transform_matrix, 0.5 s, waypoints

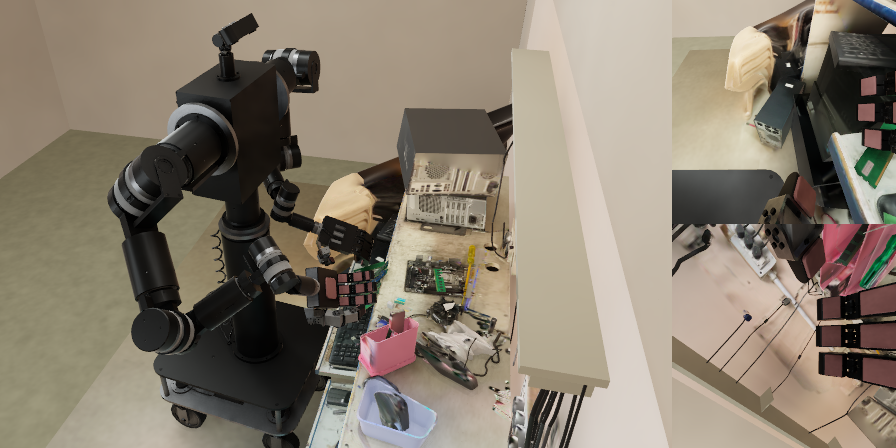R 536 -298 224, 63 -4 -77, 22 97 12, 43, tips -24 93 159, -32 134 162, -35 156 139, -33 175 112. L 271 224 -63, 28 -31 -91, -49 -86 14, 97, tips -28 -94 162, 19 -195 197, 8 -220 173, 8 -239 143. Camera 864 -1477 1323, -28 78 -56, 94 34 0
right matrix: -0.744 0.216 0.632 0.536 0.246 0.968 -0.042 -0.298 -0.621 0.124 -0.774 0.224; gripper: 0.043; thumb: -0.024 0.093 0.159; index: -0.032 0.134 0.162; middle: -0.035 0.156 0.139; ring: -0.033 0.175 0.112
left matrix: 0.822 -0.495 0.282 0.271 -0.408 -0.857 -0.315 0.224 0.397 0.144 -0.906 -0.063; gripper: 0.097; thumb: -0.028 -0.094 0.162; index: 0.019 -0.195 0.197; middle: 0.008 -0.220 0.173; ring: 0.008 -0.239 0.143

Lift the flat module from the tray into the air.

right matrix: -0.744 0.216 0.633 0.536 0.246 0.968 -0.042 -0.297 -0.622 0.124 -0.773 0.224; gripper: 0.042; thumb: -0.023 0.093 0.159; middle: -0.035 0.157 0.139; ring: -0.033 0.176 0.113
left matrix: 0.832 -0.474 0.289 0.271 -0.388 -0.869 -0.307 0.214 0.397 0.143 -0.907 -0.063; gripper: 0.096; thumb: -0.028 -0.095 0.162; ring: 0.007 -0.239 0.143
